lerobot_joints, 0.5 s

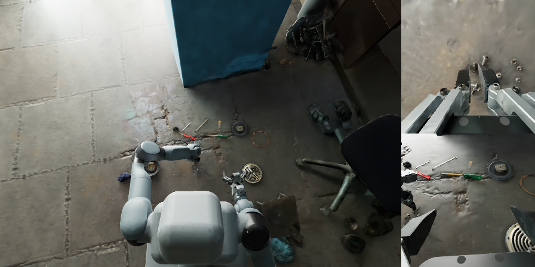R joints -115 72 28 122 11 -13 3, 296 -216 228, 80 11 -59, 14 -99 2, 101. L joints 0 -81 97 -62 -135 27 -35, 394 30 11, 0 0 -100, -35 -94 0, 12. Camera 77 -24 1554, 33 0 -94, 0 -100 0
{"right_j1.pos": -114.8, "right_j2.pos": 72.2, "right_j3.pos": 27.7, "right_j4.pos": 122.4, "right_j5.pos": 11.3, "right_j6.pos": -13.3, "right_j7.pos": 3.4, "right_grip.pos": 100, "left_j1.pos": -0.4, "left_j2.pos": -81.4, "left_j3.pos": 96.7, "left_j4.pos": -62.5, "left_j5.pos": -135.3, "left_j6.pos": 27.2, "left_j7.pos": -35.0, "left_grip.pos": 12}

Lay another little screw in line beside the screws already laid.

{"right_j1.pos": -114.8, "right_j2.pos": 72.2, "right_j3.pos": 27.7, "right_j4.pos": 122.4, "right_j5.pos": 11.3, "right_j6.pos": -13.3, "right_j7.pos": 3.4, "right_grip.pos": 100, "left_j1.pos": 0.5, "left_j2.pos": -81.0, "left_j3.pos": 95.5, "left_j4.pos": -62.4, "left_j5.pos": -134.0, "left_j6.pos": 27.7, "left_j7.pos": -35.4, "left_grip.pos": 6}
